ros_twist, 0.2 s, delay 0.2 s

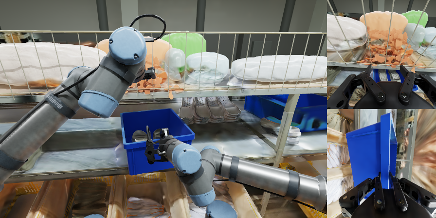R 208 -38 172, 92 13 -37, 37 5 93, 27. L 205 64 452, 91 1 -41, 3 -100 5, 88. Camera -456 39 586, 92 -12 -36, -13 -99 0

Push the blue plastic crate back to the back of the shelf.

right_twist: {linear: {x: 0.173, y: 0.046, z: 0.006}, angular: {x: -0.02, y: 0.02, z: -0.04}}
right_gripper: {position: 0.000}
left_twist: {linear: {x: 0.000, y: 0.000, z: 0.000}, angular: {x: 0.00, y: 0.00, z: 0.00}}
left_gripper: {position: 0.088}
